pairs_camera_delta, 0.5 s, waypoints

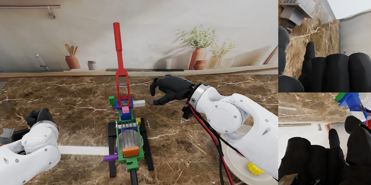R 51 19 561, -87 40 27, 13 73 -67, 23, tips 6 -132 198, 16 -158 187, -25 -133 94, -8 -135 88, 8 -125 80. L -424 145 616, -76 52 39, -16 -73 67, 37, tips -15 125 202, -2 169 194, -23 131 94, -13 128 84, 4 124 76. Camera 625, 0 -69 -73

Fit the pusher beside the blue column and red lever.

R: position x=+0 y=+0 z=+0 grip=+2 thumb thumb_x=+0 thumb_y=+0 thumb_z=+0 index index_x=+0 index_y=+1 index_z=+0 little little_x=+0 little_y=+0 little_z=+0 | L: position x=-47 y=+22 z=+18 rotation rx=-1.7 ry=-6.0 rz=+6.1 grip=+3 thumb thumb_x=+0 thumb_y=+0 thumb_z=+0 index index_x=+0 index_y=+0 index_z=+0
